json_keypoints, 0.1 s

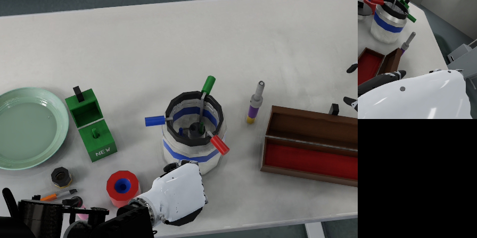R 504 -292 172, 42 80 -42, 83 -15 54, 44, tips -27 111 189, -31 177 207, -38 125 157, -59 130 148, -79 136 140. L 350 45 67, 30 7 -95, 28 -96 2, 13, tips 10 120 196, 12 168 202, 23 127 151, 45 133 145, 66 138 140. Camera 82 64 888, 47 -4 -88, -8 -100 0
{"right": {"points": [453.2, -388.4, 222.9, 477.3, -287.1, 155.2, 530.6, -297.0, 189.8], "thumb": [-27.0, 110.6, 188.6], "index": [-31.4, 176.7, 207.2], "middle": [-38.3, 124.9, 157.1], "ring": [-58.6, 130.4, 148.4], "little": [-79.0, 136.5, 140.3]}, "left": {"points": [314.0, 36.8, 180.7, 355.0, 29.1, 67.0, 345.9, 60.4, 66.3], "thumb": [9.8, 120.3, 195.6], "index": [12.3, 168.4, 201.9], "middle": [22.9, 127.1, 150.6], "ring": [44.5, 132.9, 145.4], "little": [65.9, 137.7, 140.3]}}

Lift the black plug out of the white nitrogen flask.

{"right": {"points": [453.3, -388.4, 222.8, 477.8, -287.1, 155.5, 530.1, -296.9, 189.4], "thumb": [-27.0, 110.5, 188.6]}, "left": {"points": [313.4, 36.9, 171.2, 351.6, 35.3, 57.0, 346.0, 54.5, 56.7], "index": [12.3, 168.2, 201.8]}}
